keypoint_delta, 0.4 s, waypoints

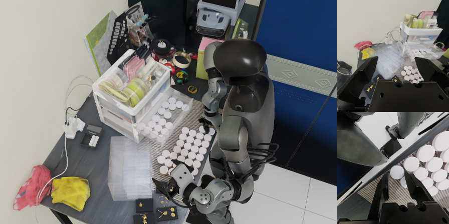R 173 1220 767, 9 98 -15, -87 1 -49, 31. L -13 1008 482, -68 24 70, 71 -5 71, 82. Camera 1239, 0 82 58, 100 0 0

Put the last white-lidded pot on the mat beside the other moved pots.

R456364498482505541470503527 L500500500
